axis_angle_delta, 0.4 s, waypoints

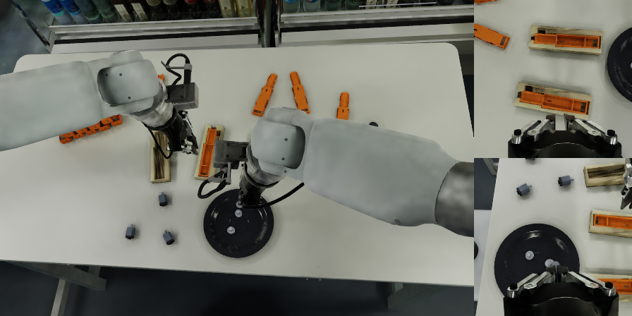R 437 -86 51, -1 33 -94, 100 3 0, 5. L 561 24 51, 6 -14 -99, -100 -8 -4, 15. Camera 154 -205 872, 42 15 -90, 6 -99 -13

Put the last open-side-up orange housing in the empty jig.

right position: 3.8 3.3 1.3; rotation: 0.02 0.00 -1.00 31.8; gripper: 0.0
left position: 5.2 4.0 1.9; rotation: -0.26 -0.24 0.94 30.2; gripper: 3.4
